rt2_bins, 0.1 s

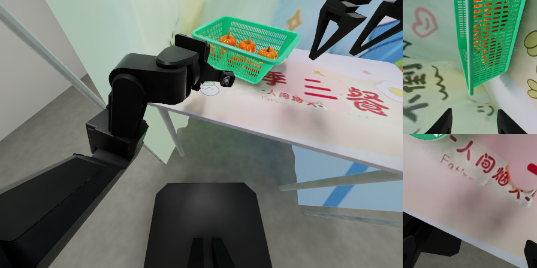R 487 -261 169, 0 0 -100, 18 -98 0, 99. L 557 23 126, 92 -35 -19, -15 15 -98, 39. Base. Camera 218 28 288, 50 0 -87, -1 -100 0

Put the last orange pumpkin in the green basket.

1 128 128 128 128 128 128 0 128 128 128 128 128 128 152 128 128 128
